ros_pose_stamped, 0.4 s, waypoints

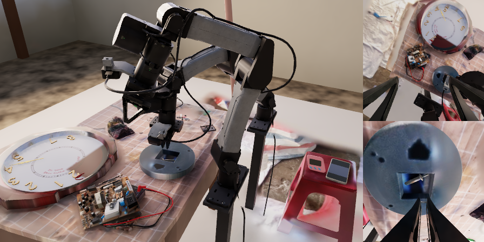R 243 192 54, 4 7 -100, 98 18 6, 14. L 222 394 296, 41 20 -89, 47 -88 2, 98. Camera -200 939 644, 39 -77 -50, -89 -45 -1
right_pose: {position: {x: 0.2434, y: 0.1918, z: 0.0540}, orientation: {x: -0.638, y: -0.769, z: -0.043, w: 0.007}}
right_gripper: {position: 0.0137}
left_pose: {position: {x: 0.2220, y: 0.3944, z: 0.2962}, orientation: {x: -0.942, y: -0.238, z: -0.230, w: 0.050}}
left_gripper: {position: 0.0982}

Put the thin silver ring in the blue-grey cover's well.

right_pose: {position: {x: 0.2406, y: 0.1969, z: 0.0477}, orientation: {x: -0.639, y: -0.768, z: -0.048, w: 0.009}}
right_gripper: {position: 0.0106}
